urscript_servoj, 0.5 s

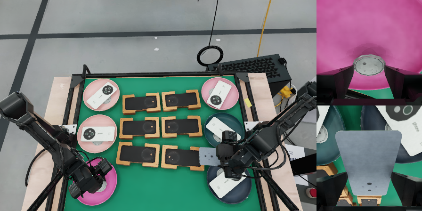R joints 39 65 41 -48 17 42, -106 -256 101, 4 42 -91, -100 9 -1, 73. L joints -46 79 32 -19 1 3, -204 275 32, -31 -26 -92, 64 -77 0, 53. Camera -274 -6 989, 42 1 -91, -1 -100 -2
servoj([0.6824, 1.1334, 0.7184, -0.8405, 0.2904, 0.7257]) # right
rq_move(21) # right
servoj([-0.8038, 1.3824, 0.5668, -0.3394, 0.0202, 0.0547]) # left
rq_move(85) # left

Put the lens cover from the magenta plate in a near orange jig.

rq_move(151) # right
servoj([-0.8068, 1.3110, 0.6398, -0.4749, 0.0202, 0.0517]) # left
rq_move(213) # left
